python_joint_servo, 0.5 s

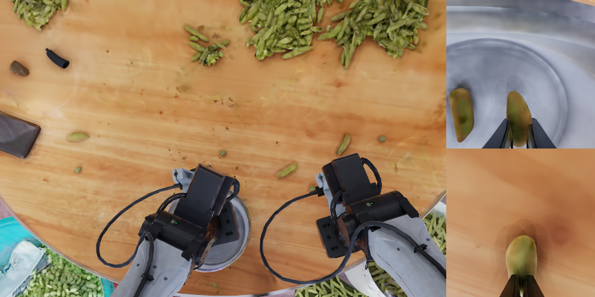R joints 18 97 53 -46 0 0, 253 -137 23, -1 -1 -100, 31 -95 1, 6. L joints -24 90 48 -34 4 -38, 270 90 39, 19 -15 -97, 22 -96 19, 13. Camera 192 28 836, 26 6 -96, 2 -100 -6
right.servo_j([0.315, 1.698, 0.916, -0.803, 0.005, 0.005])
right.gripper.move(0.006)
left.servo_j([-0.412, 1.578, 0.834, -0.589, 0.065, -0.655])
left.gripper.move(0.013)

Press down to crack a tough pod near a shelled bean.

right.servo_j([0.315, 1.712, 0.900, -0.779, 0.004, 0.004])
right.gripper.move(0.005)
left.servo_j([-0.412, 1.576, 0.834, -0.591, 0.065, -0.655])
left.gripper.move(0.009)
